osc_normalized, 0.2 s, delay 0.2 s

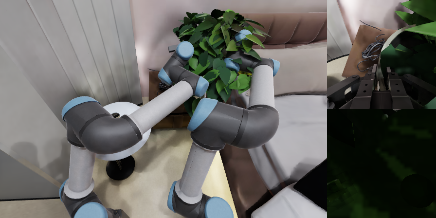R 765 -371 659, 58 18 -79, 16 -98 -10, 13. L 723 -137 660, 69 3 -72, 15 -98 11, 13. Camera -105 -23 1187, 68 -3 -73, -4 -100 0

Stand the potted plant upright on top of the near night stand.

[0.074, 0.007, -0.012, 0.000, 0.000, 0.000, 0.99, 0.077, 0.012, -0.012, 0.000, 0.000, 0.000, 1.00]
